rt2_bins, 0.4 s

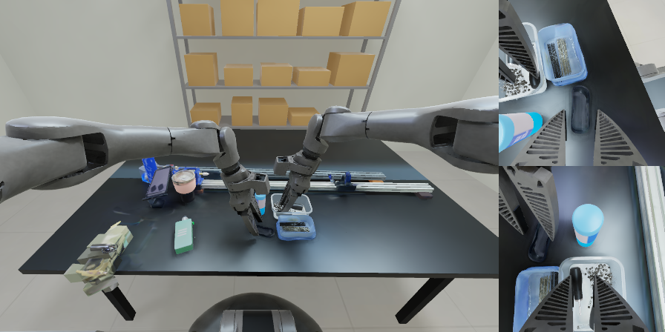R 442 -106 40, 1 26 -97, 100 -3 0, 36. L 356 -2 31, -8 -33 -94, -97 26 -1, 52. Base. Camera -120 26 596, 84 0 -55, 0 -100 0

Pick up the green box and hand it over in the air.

0 122 132 176 127 130 139 174 113 183 157 159 91 76 141 128 128 128
